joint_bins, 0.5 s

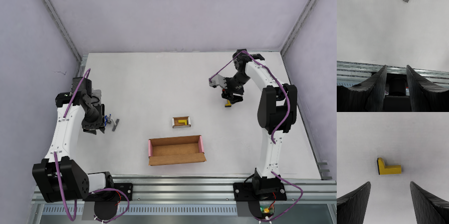R joints 6 123 102 -66 -19 -84, 420 -238 59, 2 33 -94, 100 1 2, 59. L joints 6 74 66 -70 -1 0, 214 332 147, 21 3 -98, 12 -99 -1, 29. Camera -167 21 946, 50 4 -87, 0 -100 -4

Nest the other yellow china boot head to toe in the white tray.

125 131 132 125 128 125 179 128 128 128 128 128 128 90
